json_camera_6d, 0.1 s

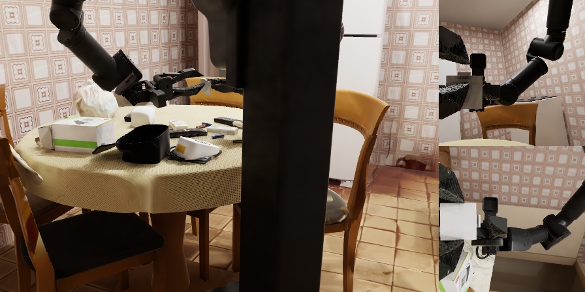R -44 -211 1507, -76 16 -63, -65 -32 69, 53. L -62 -229 1483, 90 -23 36, 5 89 45, 28. Camera 435, 0 -96 -28
{"right": {"position": [-0.044, -0.211, 1.507], "rotation": [0.093, -0.934, -0.346, -0.646, -0.321, 0.693], "gripper": 0.053}, "left": {"position": [-0.062, -0.229, 1.483], "rotation": [0.428, 0.389, -0.816, 0.046, 0.892, 0.450], "gripper": 0.028}}

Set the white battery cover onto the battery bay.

{"right": {"position": [-0.044, -0.211, 1.507], "rotation": [0.091, -0.934, -0.345, -0.645, -0.320, 0.694], "gripper": 0.042}, "left": {"position": [-0.064, -0.228, 1.485], "rotation": [0.429, 0.390, -0.815, 0.044, 0.892, 0.450], "gripper": 0.030}}
